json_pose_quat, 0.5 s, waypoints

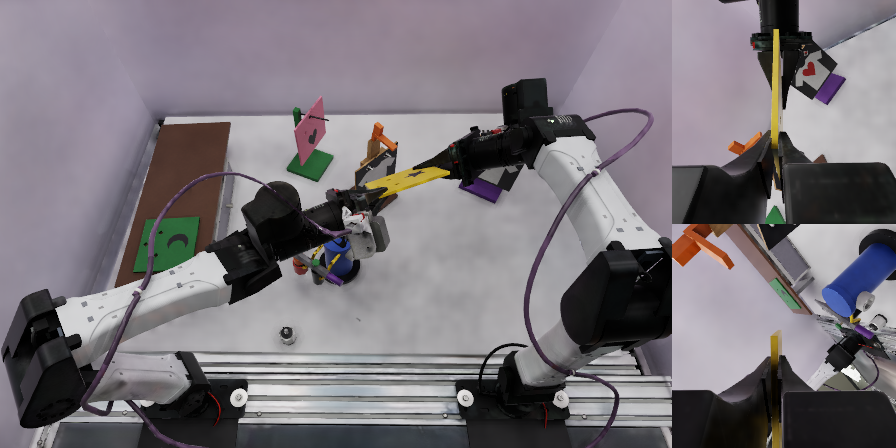R 351 -134 267, 33 74 -58, -62 -29 -72, 5. L 256 -52 316, 41 -91 2, -62 -30 -72, 5. Camera -133 7 827, 54 2 -84, 1 -100 -3
{"right": {"position": [0.351, -0.134, 0.267], "rotation": [0.456, -0.804, 0.381, 0.011], "gripper": 0.005}, "left": {"position": [0.256, -0.052, 0.316], "rotation": [0.119, 0.393, -0.581, 0.703], "gripper": 0.005}}

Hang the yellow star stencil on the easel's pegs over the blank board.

{"right": {"position": [0.352, -0.135, 0.266], "rotation": [0.454, -0.804, 0.383, 0.013], "gripper": 0.000}, "left": {"position": [0.255, -0.052, 0.316], "rotation": [0.121, 0.394, -0.578, 0.705], "gripper": 0.038}}
